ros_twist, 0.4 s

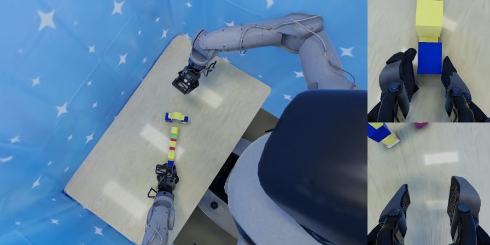R 442 -173 122, 4 57 -82, 100 -7 0, 49. L 290 158 28, 37 -67 -64, -87 -49 1, 29. Camera 260 88 1032, 10 -14 -98, -82 -57 0

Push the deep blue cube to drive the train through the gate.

right_twist: {linear: {x: 0.000, y: 0.000, z: 0.000}, angular: {x: 0.00, y: 0.00, z: 0.00}}
right_gripper: {position: 0.051}
left_twist: {linear: {x: 0.034, y: -0.066, z: 0.001}, angular: {x: 0.00, y: 0.00, z: 0.00}}
left_gripper: {position: 0.023}
